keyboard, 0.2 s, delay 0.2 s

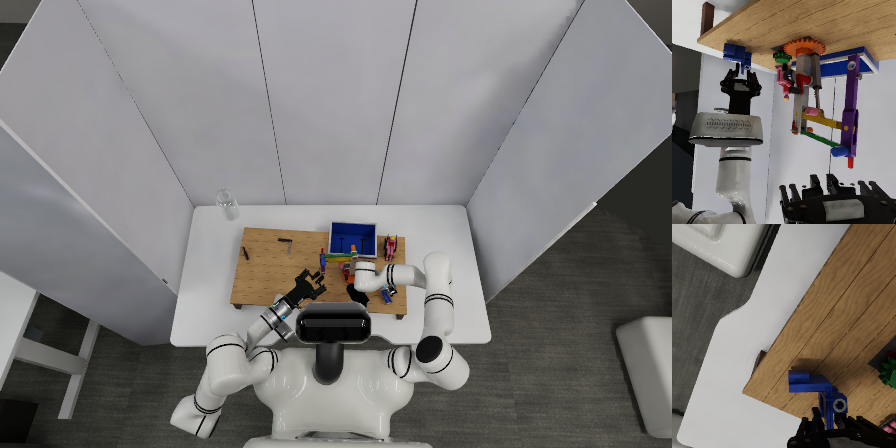R 227 1371 504, 38 90 22, -50 0 87, 20. L -33 1194 468, 72 2 70, -69 11 71, 14. Camera 1510, 2 87 48, 100 -2 0

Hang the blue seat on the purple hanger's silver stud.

R> x20
